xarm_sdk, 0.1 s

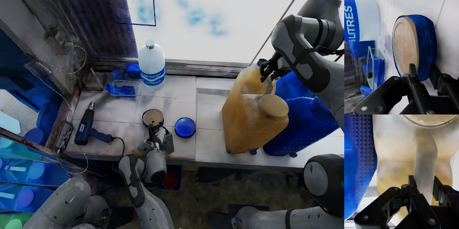R 572 -378 376, -11 6 -99, -1 100 6, 30. L 450 146 24, 85 23 -47, -45 -13 -88, 27. Camera 57 7 1034, 44 2 -90, 6 -100 1
right.set_servo_cartesian([572.3, -377.9, 376.1, 176.5, -6.4, -179.0])
right.set_gripper_position(288)
left.set_servo_cartesian([450.1, 146.2, 23.8, -118.0, -0.2, -74.9])
left.set_gripper_position(255)

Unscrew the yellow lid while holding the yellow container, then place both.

right.set_servo_cartesian([572.2, -378.8, 376.6, 177.0, -6.8, -179.1])
right.set_gripper_position(557)
left.set_servo_cartesian([447.1, 146.8, 26.7, -118.0, 0.4, -74.4])
left.set_gripper_position(366)
